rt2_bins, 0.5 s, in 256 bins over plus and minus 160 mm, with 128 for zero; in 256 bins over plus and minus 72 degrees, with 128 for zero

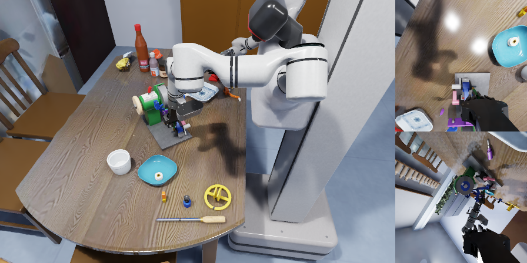R 272 -220 231, 46 88 11, -70 44 -56, 11. L 376 -6 95, 17 -20 -97, 78 63 0, 9. Camera 158 725 807, 11 -70 -71, -99 -15 -1

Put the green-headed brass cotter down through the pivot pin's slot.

0 128 128 128 128 128 128 216 128 128 128 128 128 128 255
